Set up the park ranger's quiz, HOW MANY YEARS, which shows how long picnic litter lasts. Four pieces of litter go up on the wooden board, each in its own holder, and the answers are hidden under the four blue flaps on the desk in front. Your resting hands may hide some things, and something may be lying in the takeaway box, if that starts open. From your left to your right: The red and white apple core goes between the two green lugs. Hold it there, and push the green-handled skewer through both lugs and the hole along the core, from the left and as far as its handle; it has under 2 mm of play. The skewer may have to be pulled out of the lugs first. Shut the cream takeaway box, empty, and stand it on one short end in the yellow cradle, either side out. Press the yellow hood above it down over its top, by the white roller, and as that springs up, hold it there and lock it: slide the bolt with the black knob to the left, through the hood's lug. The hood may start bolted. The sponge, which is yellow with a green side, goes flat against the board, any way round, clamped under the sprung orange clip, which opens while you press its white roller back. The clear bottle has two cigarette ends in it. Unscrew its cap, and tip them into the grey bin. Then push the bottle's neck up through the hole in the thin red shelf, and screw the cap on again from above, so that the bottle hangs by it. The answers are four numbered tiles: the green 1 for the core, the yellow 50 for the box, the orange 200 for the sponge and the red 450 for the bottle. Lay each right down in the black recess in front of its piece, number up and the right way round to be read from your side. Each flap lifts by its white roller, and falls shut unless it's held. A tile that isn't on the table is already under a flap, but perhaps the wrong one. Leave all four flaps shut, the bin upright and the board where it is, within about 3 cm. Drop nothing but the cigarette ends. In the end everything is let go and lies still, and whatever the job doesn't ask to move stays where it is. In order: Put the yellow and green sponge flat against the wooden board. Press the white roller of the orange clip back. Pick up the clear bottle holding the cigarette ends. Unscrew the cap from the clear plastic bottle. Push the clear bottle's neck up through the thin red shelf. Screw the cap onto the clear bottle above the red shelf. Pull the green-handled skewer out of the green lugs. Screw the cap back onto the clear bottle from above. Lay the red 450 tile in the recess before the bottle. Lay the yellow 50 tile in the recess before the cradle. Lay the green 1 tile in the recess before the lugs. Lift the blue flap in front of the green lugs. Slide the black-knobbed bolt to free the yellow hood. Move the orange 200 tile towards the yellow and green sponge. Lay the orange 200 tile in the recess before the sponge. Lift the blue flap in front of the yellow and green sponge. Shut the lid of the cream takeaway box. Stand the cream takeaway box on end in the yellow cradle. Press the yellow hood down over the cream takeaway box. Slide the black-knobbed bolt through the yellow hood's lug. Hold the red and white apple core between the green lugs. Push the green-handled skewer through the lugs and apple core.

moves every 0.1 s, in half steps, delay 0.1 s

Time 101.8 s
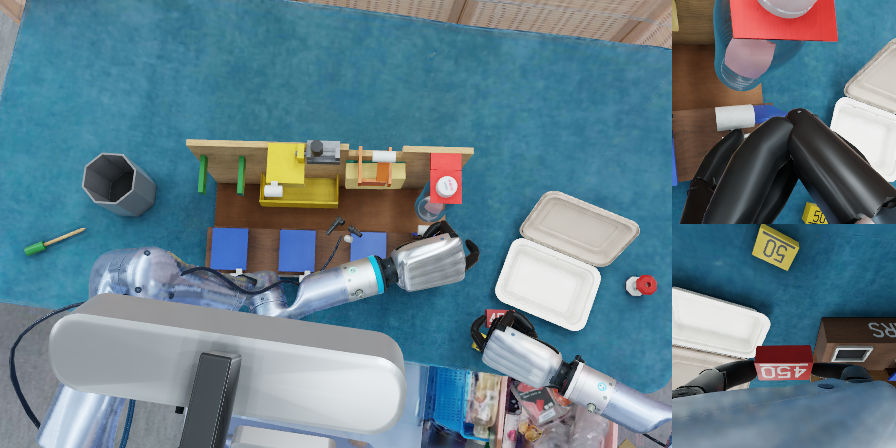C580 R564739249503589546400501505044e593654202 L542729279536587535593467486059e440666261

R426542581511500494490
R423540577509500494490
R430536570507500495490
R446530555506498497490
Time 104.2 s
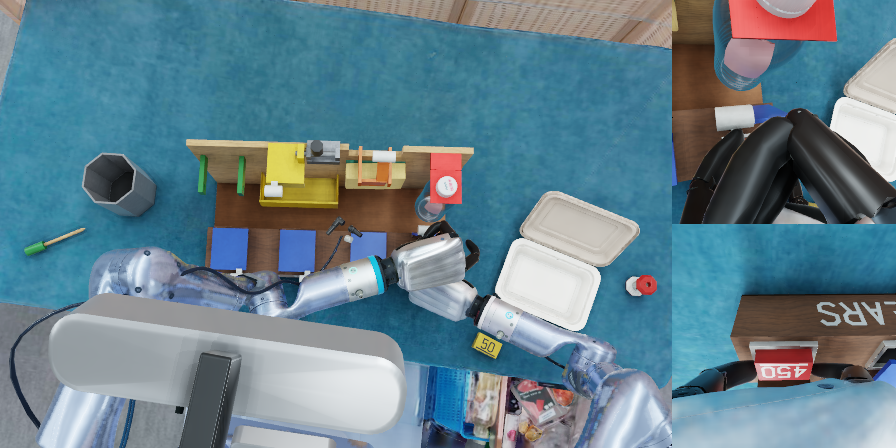C580 R539756273502589545400500504044e584668217 L542729279536587535593467486059e440666261

hold
R500502498500500500514
R500502498500500500505
R500500498500500500516
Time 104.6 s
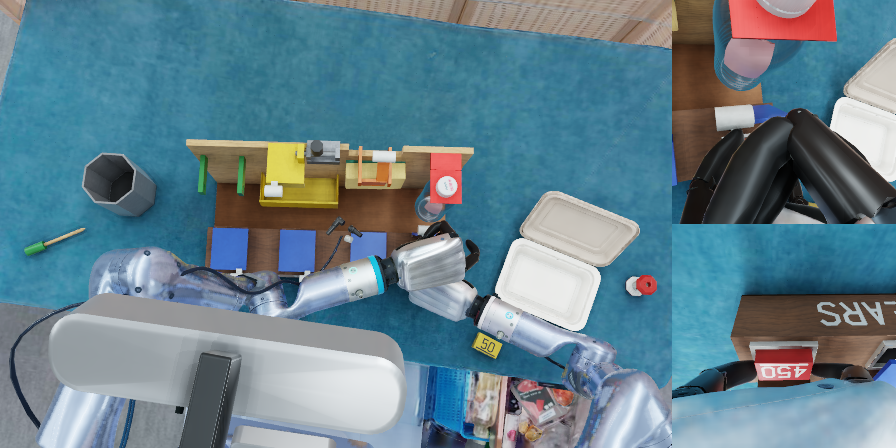C580 R539756273502589545400500504045e584668217 L542729279536587535593467486059e440666261

R500500498500500500515
R500490488500500500511
R499478478500500500506
R513470464498500500505
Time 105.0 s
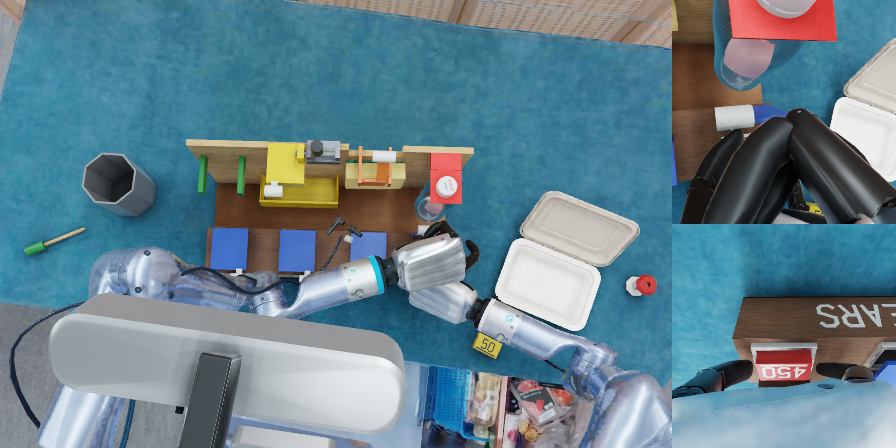C580 R539755271502589545400500504055e585666216 L542729279536587535593467486059e440666261

R525464454
R550464446
R566466443
R576468442 L501500494
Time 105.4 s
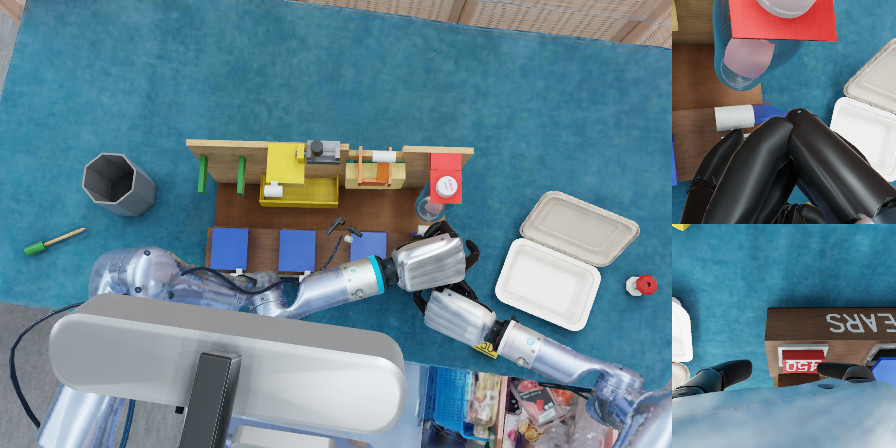C580 R544749263502589545400500504056e589659211 L542729279536587535593467486059e440666261

R576466442 L500502490
R572470442 L499512468
R570474444502504500500 L498522452
R552502447506514499505 L497536444
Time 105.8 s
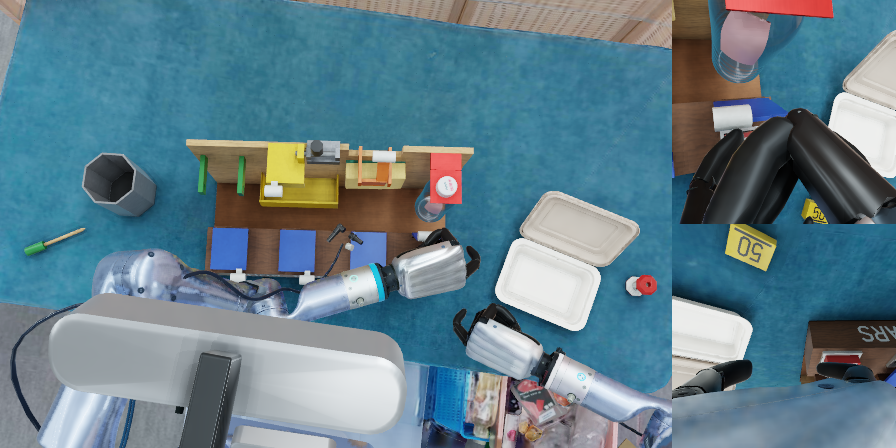C580 R561742249502590545400500505056e593656202 L542731275536586536593467486059e441668260

R537530450508524499505 L495542452
R513560453508536499507 L495550458
R498576462510542498507 L497552466
R488574465508538501507 L496556474
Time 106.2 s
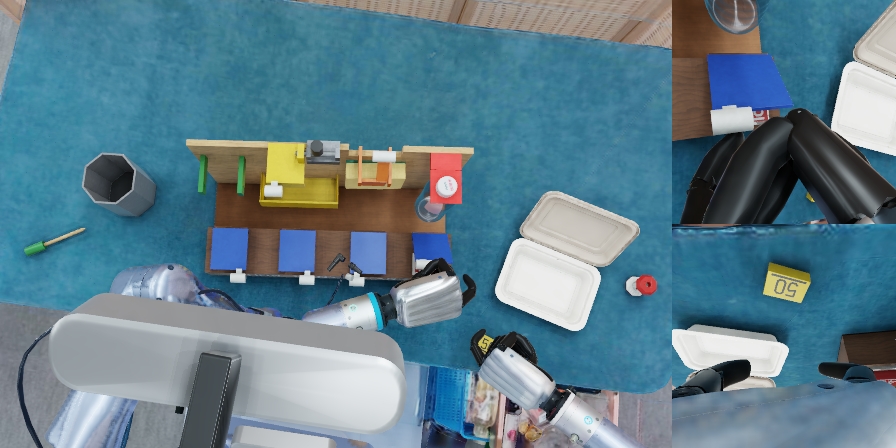C580 R568750240514586549403502524059e594663190 L542739265536587534593467486059e443677257

R490562473508534501505 L497560480
R493544483506526501505 L497556480
R496534488504518501505 L497550478
R500516498504510499500 L491540467497502505500
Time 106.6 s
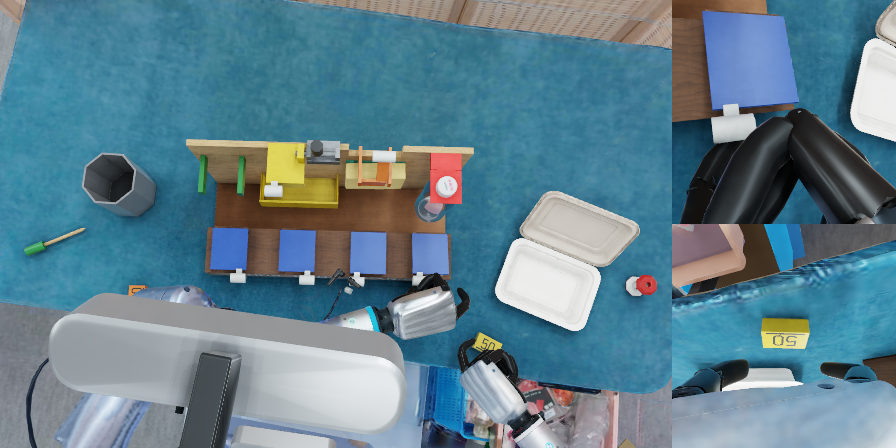C580 R566762234525584549410500544062e591675179 L541751260536587535593467486059e445685251

L487530455493502509500
R501498504 L463530459479506520500
L440534467465510532500
L417492511468510525500
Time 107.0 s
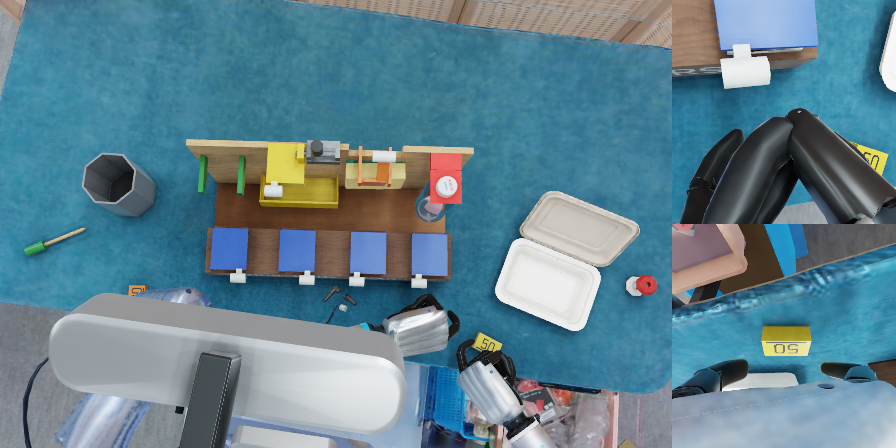C580 R566763234526583549412500547063e590677177 L536758251528593523596475485059e443684252

L406452531474510514500
L384450536488508504500
L372466522499508496500
L374494510512502486500
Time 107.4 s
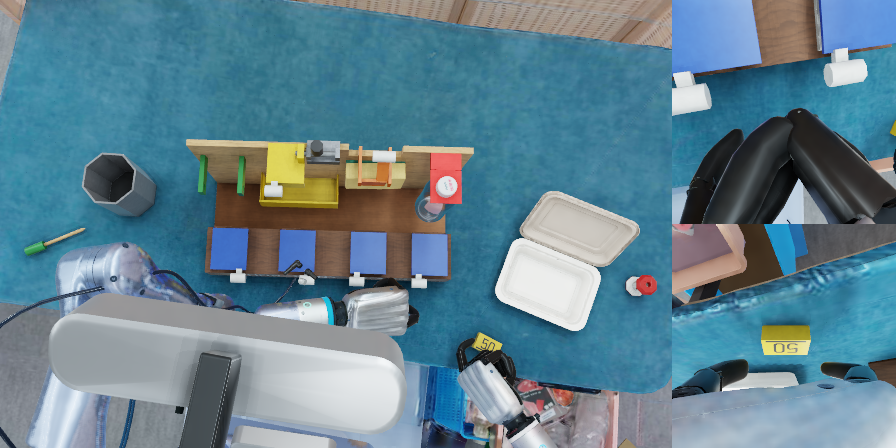C580 R566763234526583549412500547063e590678177 L516751255522597506596480482059e428668262

L386508510525496476500
L413522501527488478500
L439524501527482482500
L464518500520484487500
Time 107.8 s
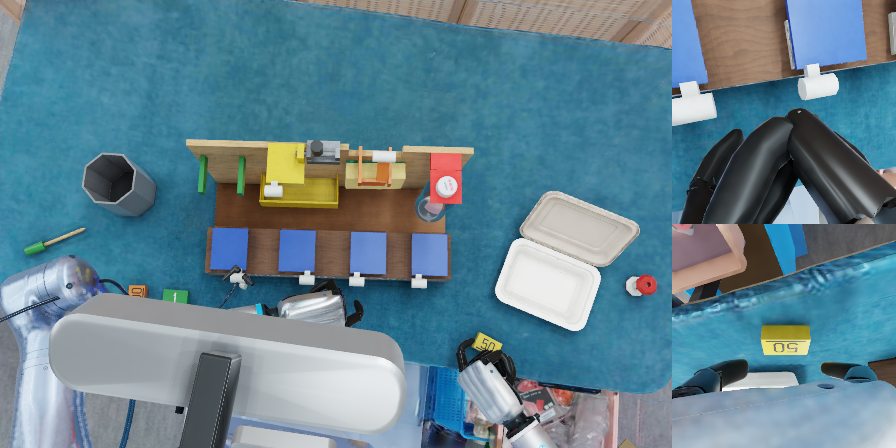C580 R566763234526583549412500547063e590678177 L496753257534591524594470481059e411677258

L474512504515486492500
L488504504507492495500
L496502501
hold
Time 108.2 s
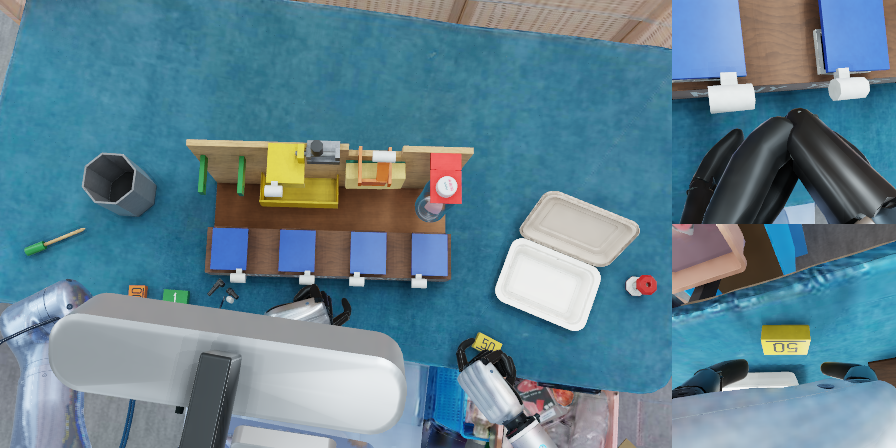C580 R566763234526583549412500547063e590678177 L492755257536587535593467485059e406686252

hold
R503512504
R503520506
R503522506
R503518508
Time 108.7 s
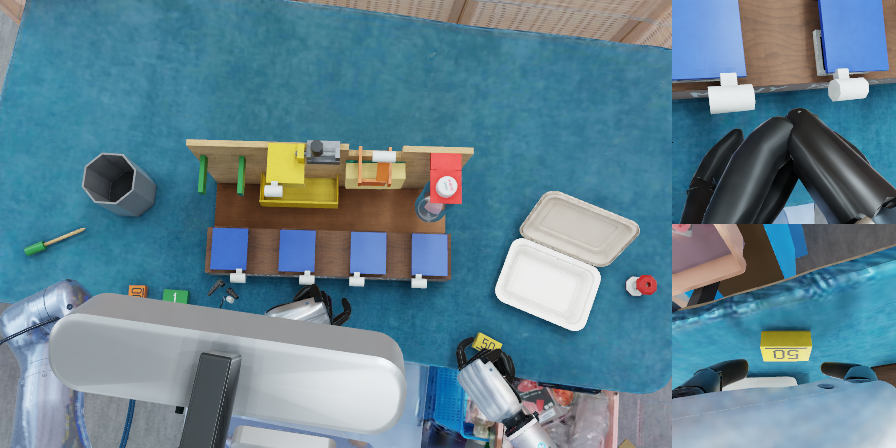C580 R566766234526583549412500547063e589680177 L492755258536586535593467485059e406686252

R503514508
R501508506
R501508504500498500496
R501510506
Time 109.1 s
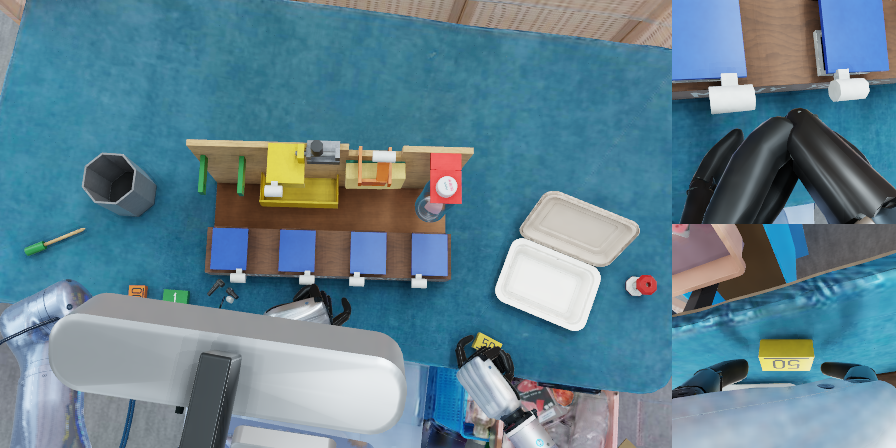C580 R567768235526583549412500547063e587683178 L492755258536586535593467485059e406686252

R501512506
R501510504
R500506502500500500466
R498502502500500500466
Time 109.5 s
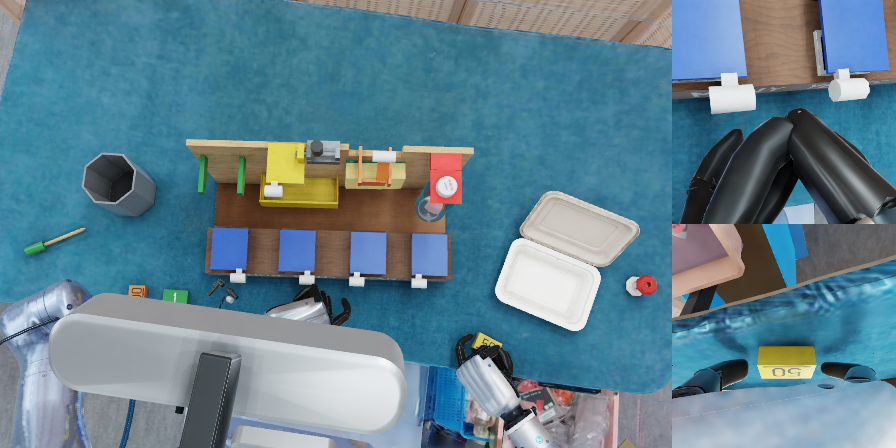C580 R567770236526583549412500547053e586685178 L492755258536586535593467485059e406686252

R500500502500500500489
R500500502500498500489
R500500502500498500489
hold
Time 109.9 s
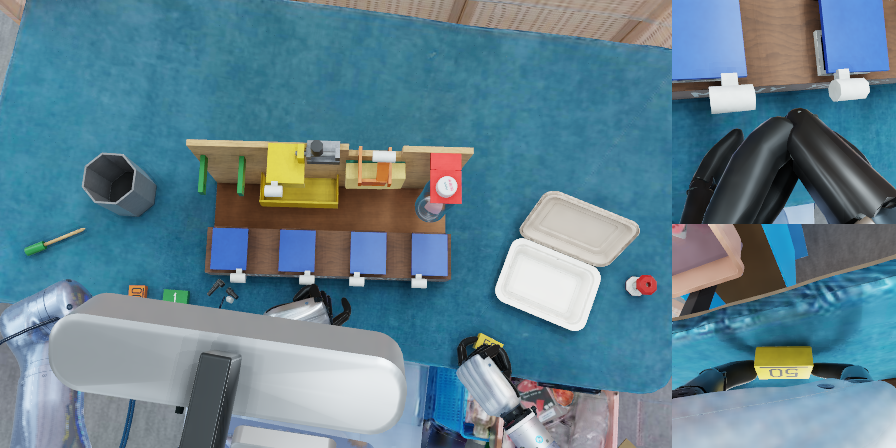C580 R567770236526583549412500547044e586686178 L492755258536586535593467485059e406686252

hold
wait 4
R500478500 L499500518
R498456500 L500498536
R478448514500486500490 L502478536
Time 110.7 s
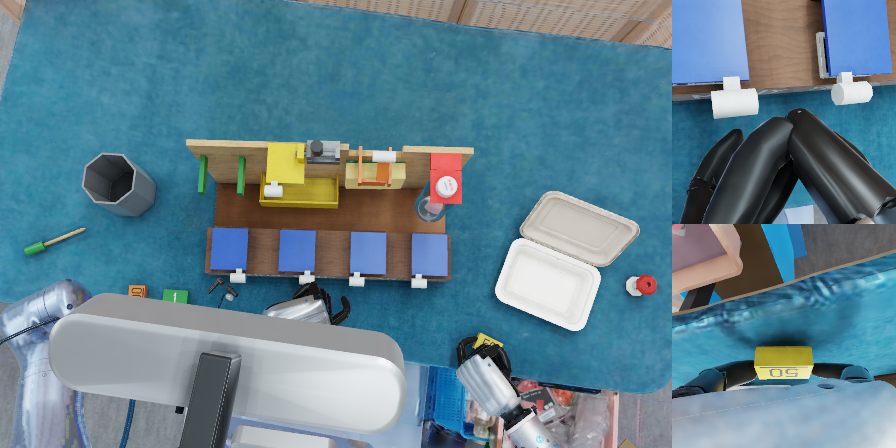C580 R567768236525583550411500546044e588683179 L491755260537587534593466486060e406685253

R456452527500472500490 L502462524
R439456538500462500490 L502448516
R433462539500458498490 L502442516
R441470536500464498490 L503440522
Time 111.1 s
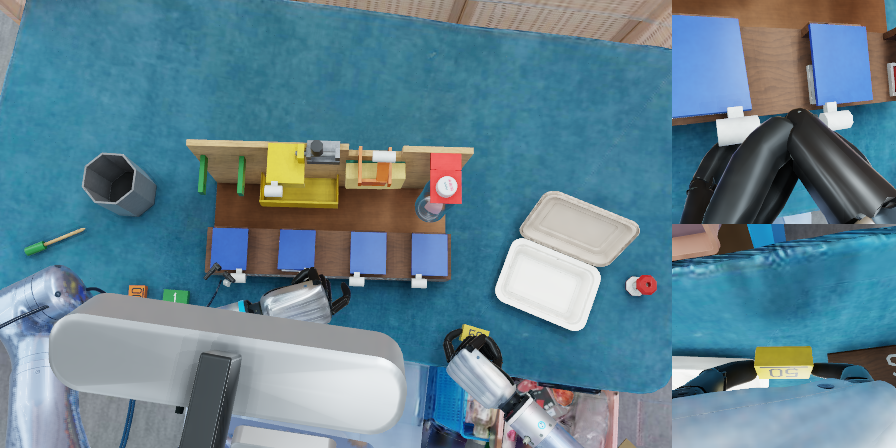C580 R557758242514583554403499526044e592673188 L491747264536587534593466486060e406678257

R450476530500470500490 L502442528
R465482522500478500490 L502446536
R475486518500482500490 L504450540
R489492508500490498490 L503458548
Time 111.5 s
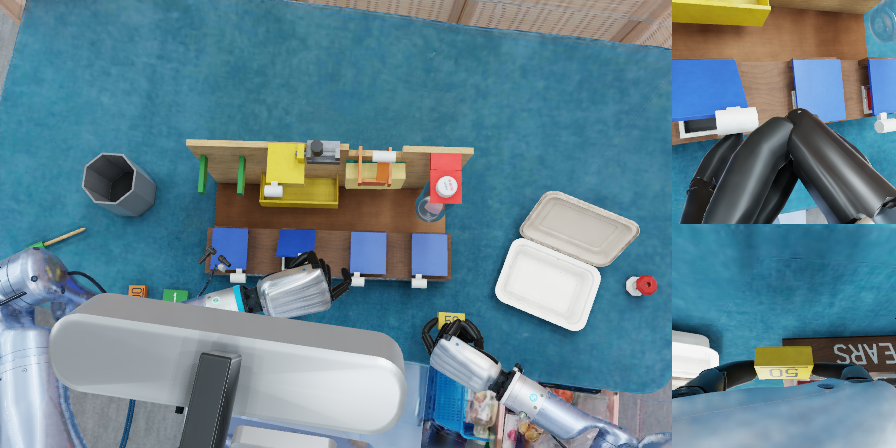C580 R547754247504583555400499508044e592669198 L492737269537587534593466486060e405668260

R499496504 L504464552
L503476546
L504482538
L503492518
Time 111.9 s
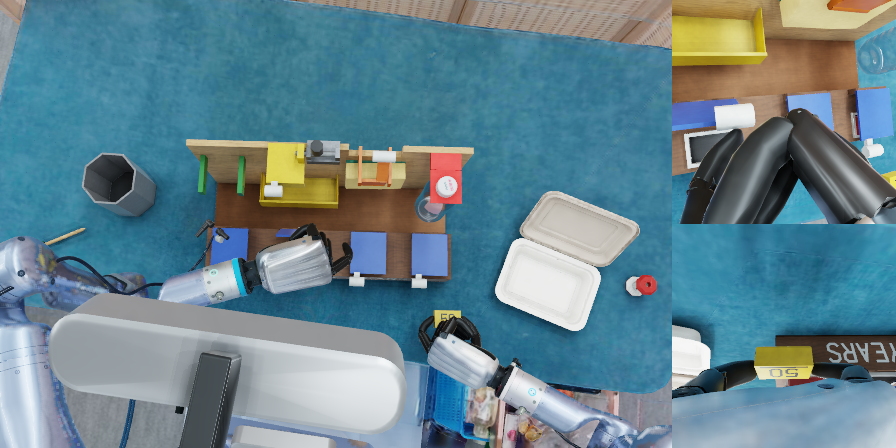C580 R546753248502583555400500504044e591667200 L492730279537587534593466486060e406659262

L501496506e491498497
hold
hold
hold
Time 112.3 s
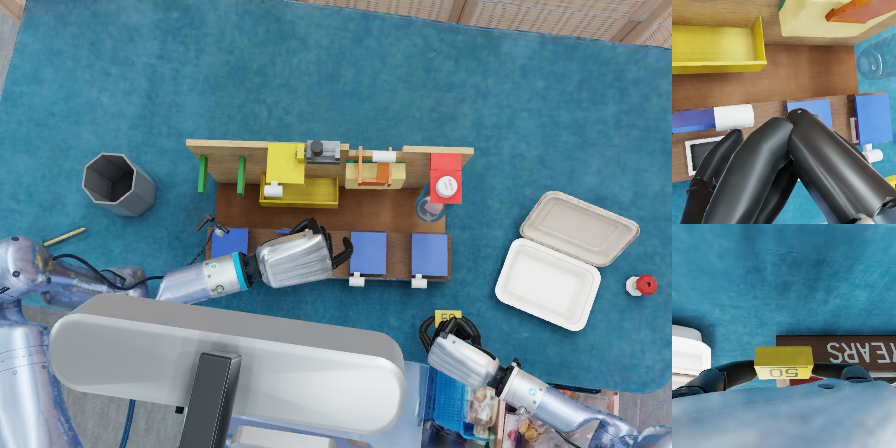C580 R546753248502583555400500504044e591667200 L492729281537587534593466486060e405658262

hold
R481488511505500503490
R461476524507500505490
R432462541511500506490
R411454552513500506490
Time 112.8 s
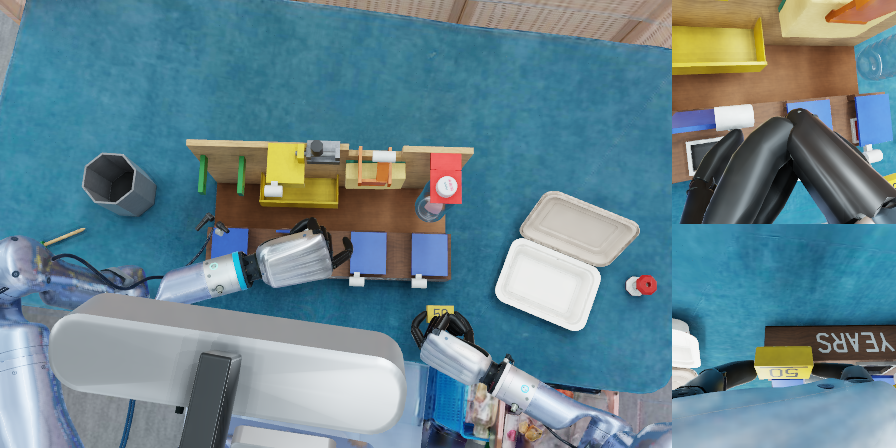C580 R540750252501581559400498503044e591667202 L492729281536587534593467486060e405658262

R396464563511502504490
R396480571510504500490
R387494566508504497490
R382502561507504493490
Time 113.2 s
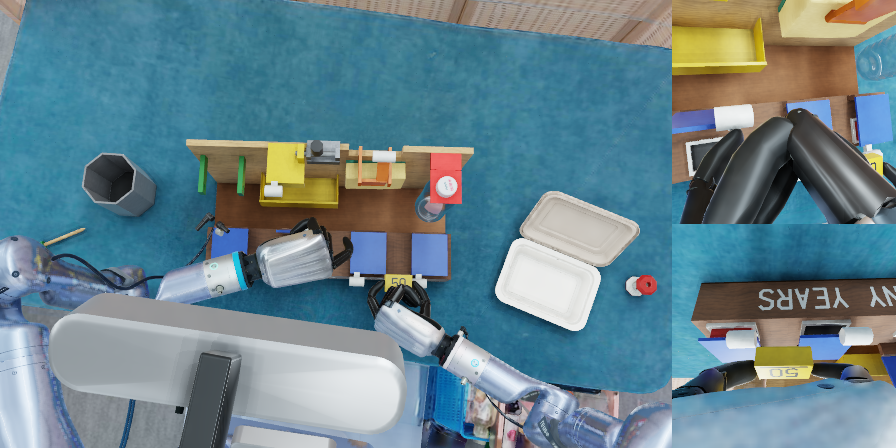C580 R521744265502575566400498505044e588669207 L492729281536586535593467485060e405658262

R379512541501502494490
R378520525497502494490
R393524517495500495490
R405526513492498499490
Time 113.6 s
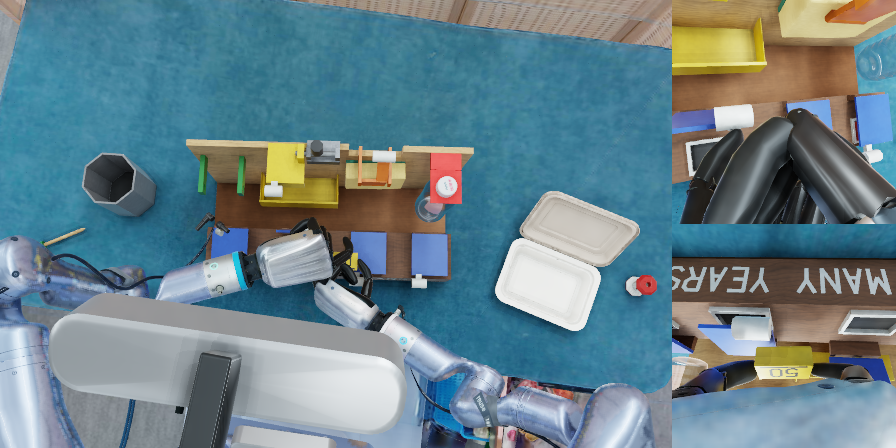C580 R498748273509573567400506507044e581680212 L492729281536586535593467485060e405658262

R429522509494498499490
R444516505494498499490
R462512504
R470510505
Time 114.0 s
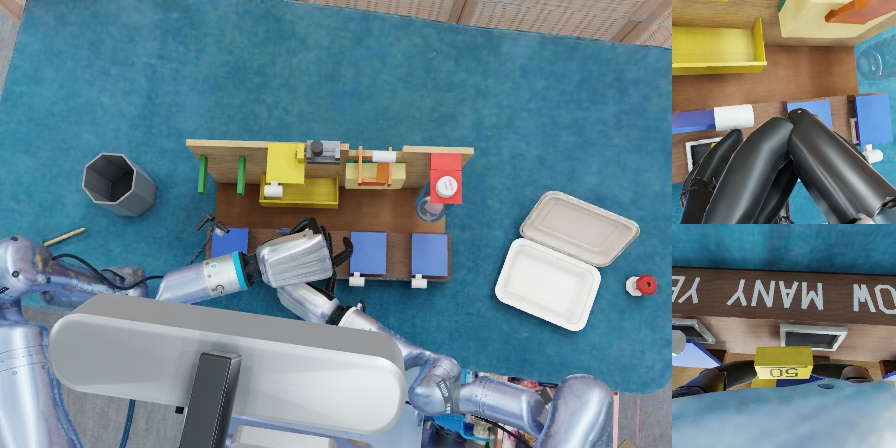C580 R484752275509576565400507505044e574688214 L492729281536586535593467485060e405658262

R480514501
R486516500
R491512495
R492508489
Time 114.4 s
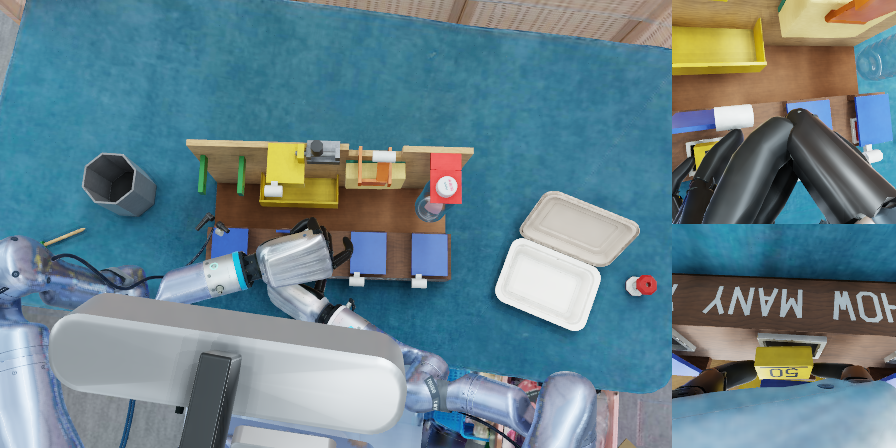C580 R480754275509576564400507505044e571692214 L492729281536586535593467485060e405658262

R490504489
R489502492
R489504494491502506490
R493508495483502511490
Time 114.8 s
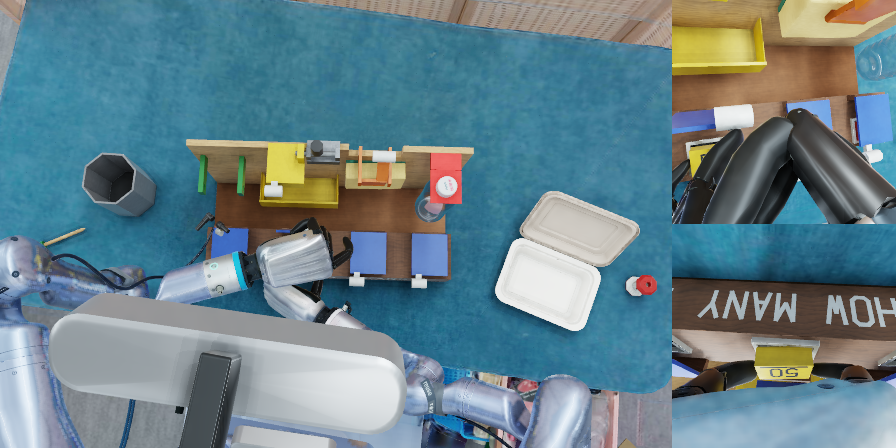C580 R479755274509576564400507506044e570693214 L492729281536586535593467485060e405658262

R498510498481498511490
R498510498485494510490
R497508496492490503490
R497506496498488498490
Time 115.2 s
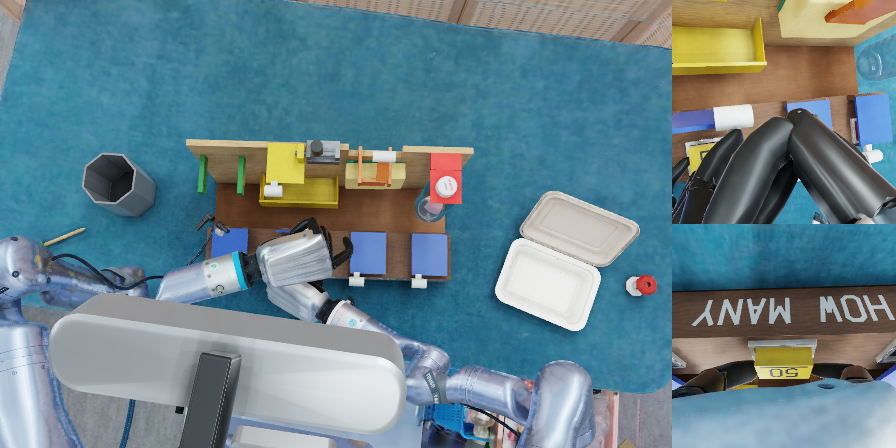C580 R479756275502583555400499505044e570689219 L492729281536586535593467485060e405658262

R499506496500496498490
R500502498502504500490
R498502498498506502490
hold
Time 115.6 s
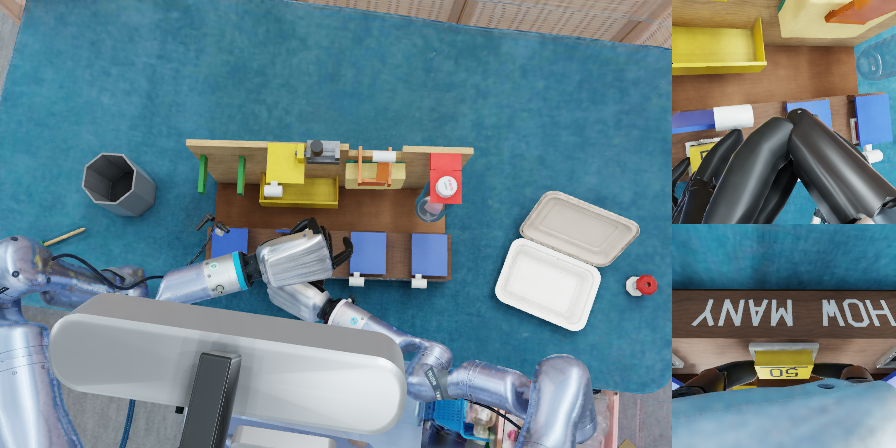C580 R479756275502583556400500503044e569688220 L492729281536586535593467485060e405658262

hold
hold
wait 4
R500502498498500500514
R500502498498500500506
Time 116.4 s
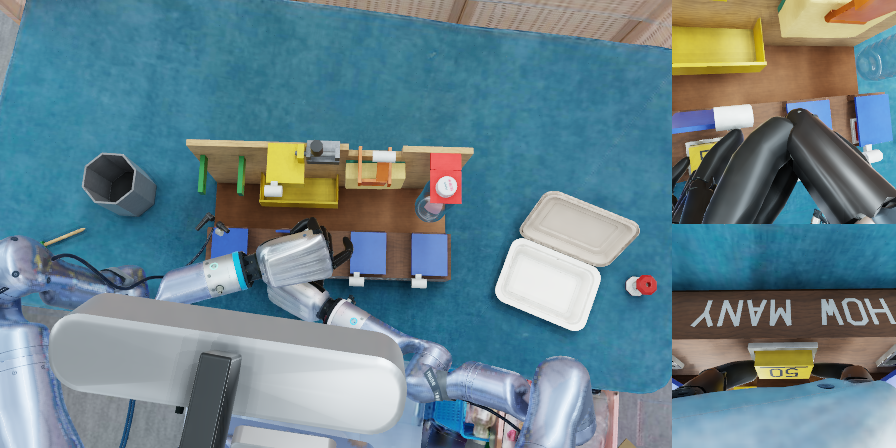C580 R479756275502583555400499504044e569688220 L492729281536586535593467485060e405658262

R499500496500500500517
R499500496500500500516
R499488484498500500510
R500474472500500500505
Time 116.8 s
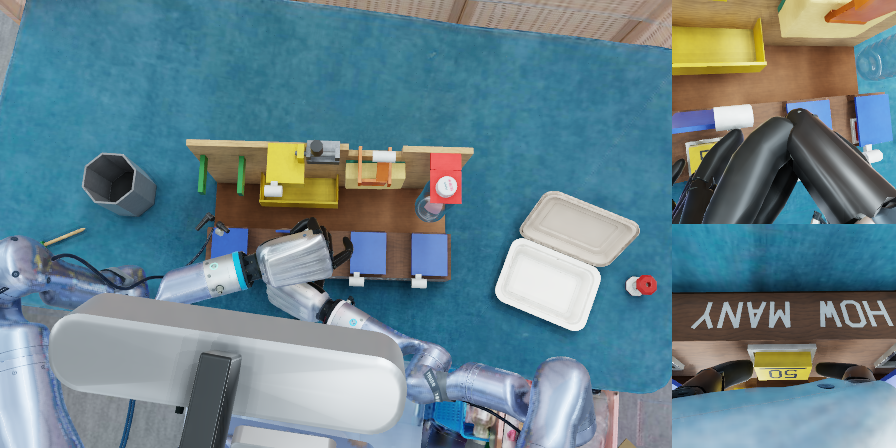C580 R479756274502584555400499504054e570688219 L492729281536586535593467485060e405658262

R518462461
R538456458
R562454454
R575452450
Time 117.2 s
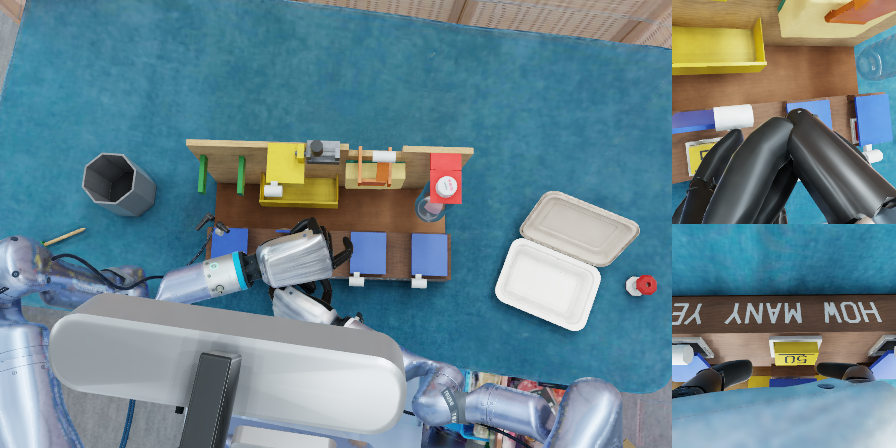C580 R484748266501584555400499504055e578684212 L492729281536586535593467485060e405658262

R583452450
R581450451
R581452451
R579454451 L500500498
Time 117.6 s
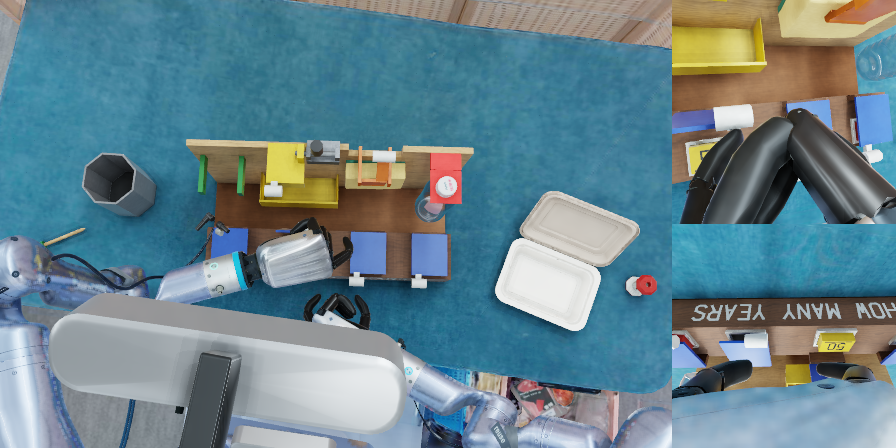C580 R500738256501584555400498504055e589669205 L492729281536586535593467485060e405658262

R568460459 L501508480
R560464466 L500516460
R545474475 L500528447
R533482481 L498534448
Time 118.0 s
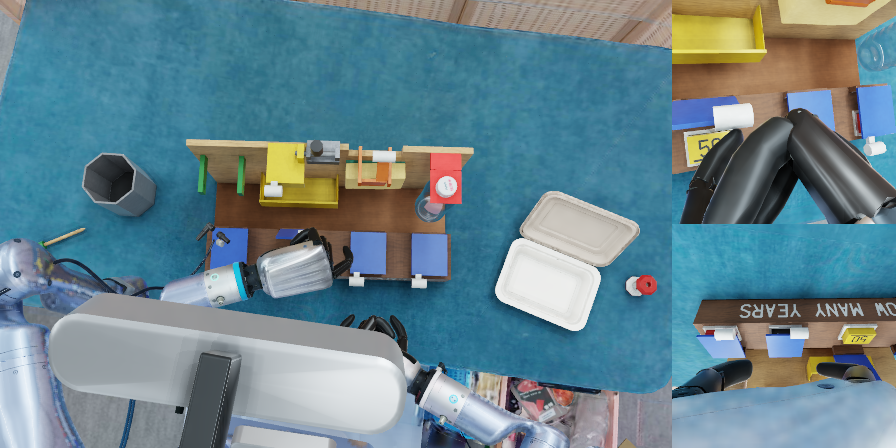C580 R512731248501584555400499504055e593654200 L492731276536586536593467485060e405661261

R517490491 L498542452
R506496499 L501546455
L501550465
L500554472
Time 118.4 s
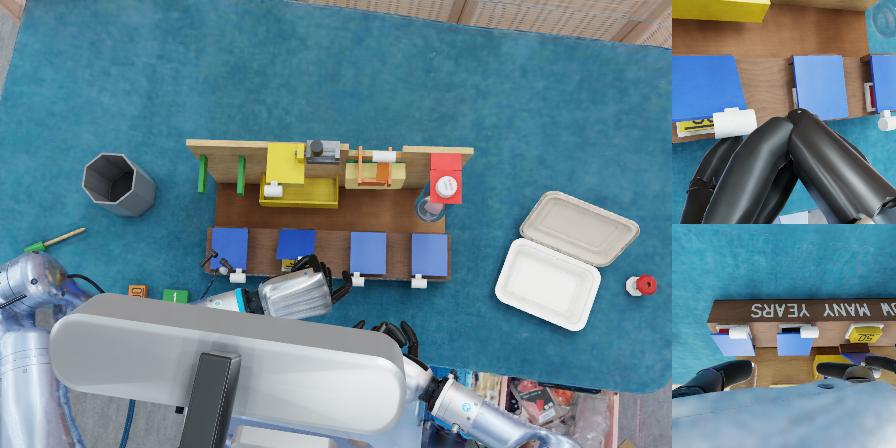C580 R515729246501584555400499504055e594650198 L492740267536586535593467485060e404671259

L499558480
L500558486
L500542472
L499526456
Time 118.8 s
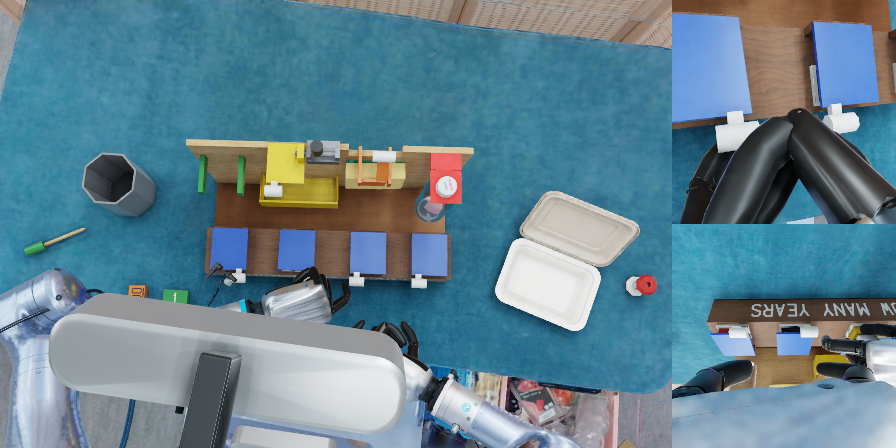C580 R515729246501584555400499504055e594650198 L491752264536586535593467485060e405681255

L475524455497498505500
L446528466494496511500
L412534469491494518500
L394536468491492520500
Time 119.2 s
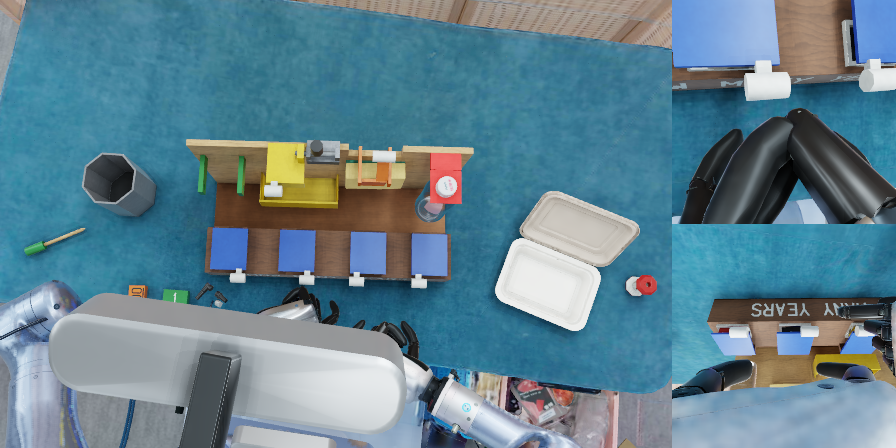C580 R515729246501584555400499504055e594650198 L484757256530589533595472488060e401684251

L382522468489490522500
L380506468489488522500
L389470491499490518505
L400440510507492517505
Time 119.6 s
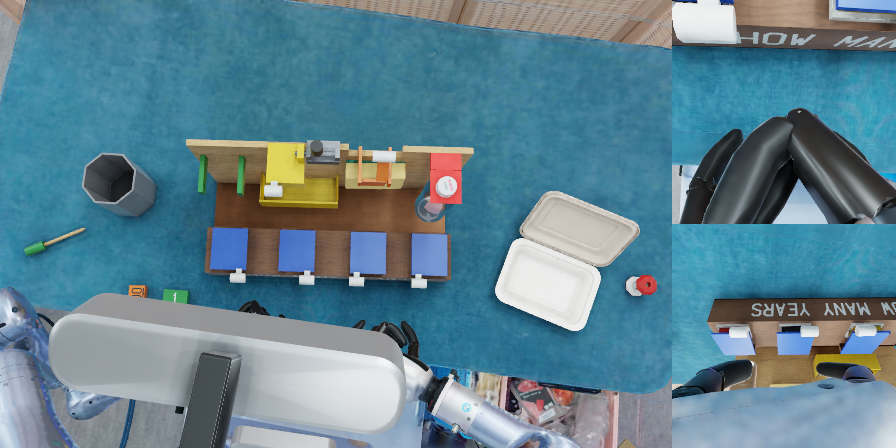C580 R515729246501584555400499504055e594650198 L460760250514595529599487495060e390678248

L394452519512496512500
L380480511514498510500e446456468
L387514514516502510505e455492460
L406534519513504506505
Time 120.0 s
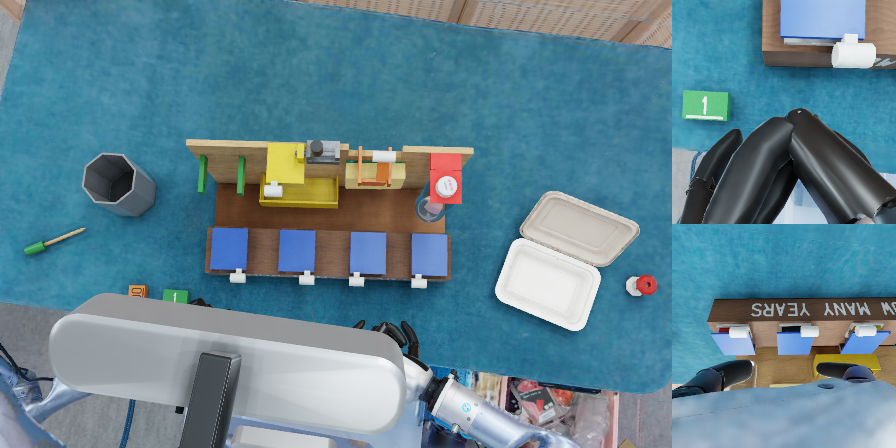C580 R515729246501584555400499504055e594650198 L438754253505592538600496497062e380667245

L428540517511506504500
L445538511509506503500
L463528510506504501500
L475520510
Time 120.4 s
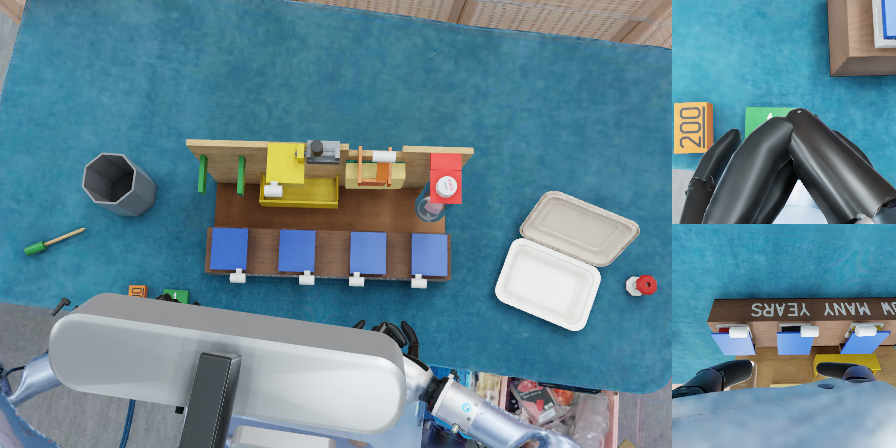C580 R515729246501584555400499504055e594650198 L423762257503590544600500493063e377672240

L491510506
hold
hold
hold
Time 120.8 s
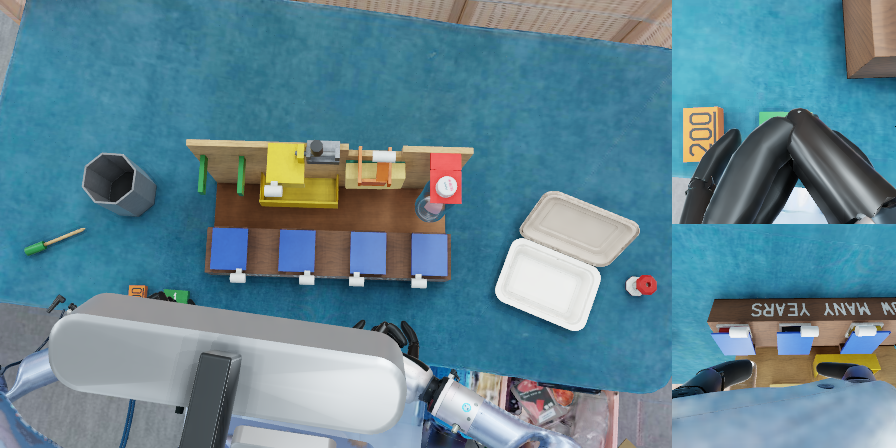C580 R515729246501584555400499504056e594650198 L420764258503589545600500493064e377674238

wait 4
L501512504
L499522506
L501522506
L501518506
L501516506
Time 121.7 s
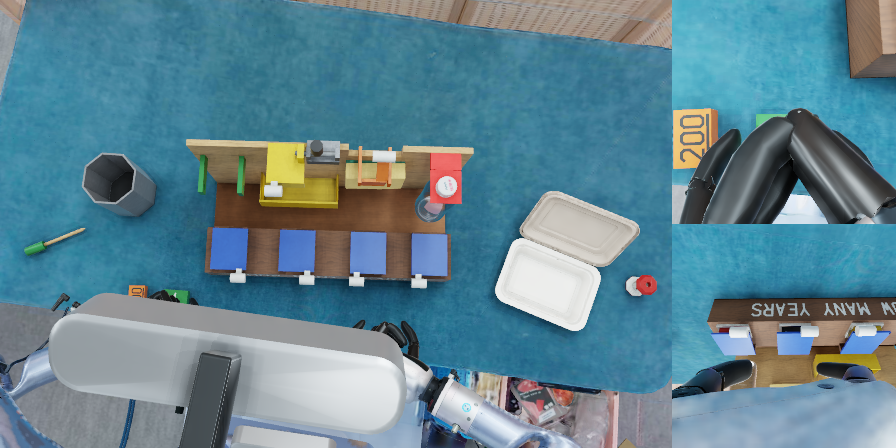C580 R515729246501584555400499504056e594650198 L421767258504589545600500492064e378677237

L499514504
L499514504
L501514504
L501510504
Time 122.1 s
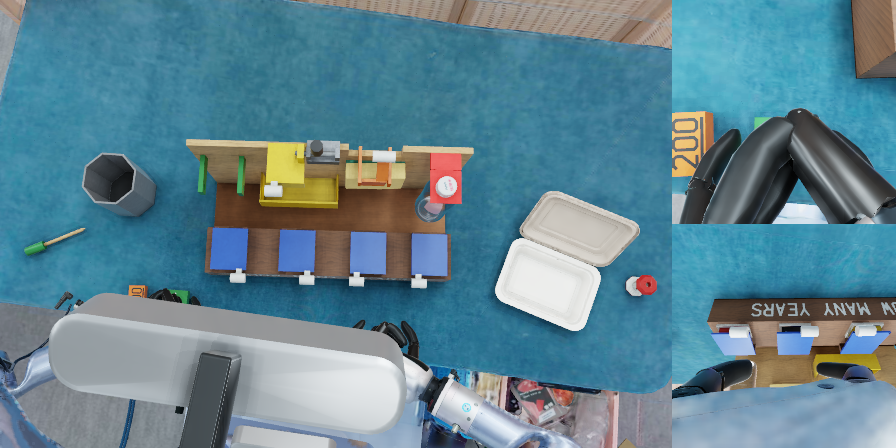C580 R515729246501584555400499504056e594650198 L420770259504589545600500492064e378680236

L500506500500500500461
L498502500500500500461
L500500500500500500488
L500500500500500500489
